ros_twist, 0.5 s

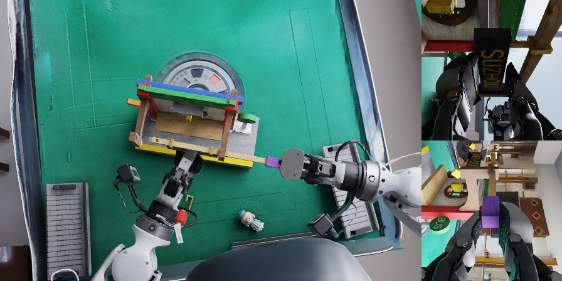R 306 -118 261, 31 95 -1, -2 2 100, 18. L 355 56 219, 84 -54 2, 0 4 100, 27. Camera 216 33 1147, 17 -2 -98, -13 -99 0

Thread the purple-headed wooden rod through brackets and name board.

right_twist: {linear: {x: 0.009, y: 0.029, z: -0.001}, angular: {x: 0.00, y: 0.00, z: 0.00}}
right_gripper: {position: 0.000}
left_twist: {linear: {x: 0.001, y: 0.001, z: 0.001}, angular: {x: 0.00, y: 0.00, z: 0.00}}
left_gripper: {position: 0.000}
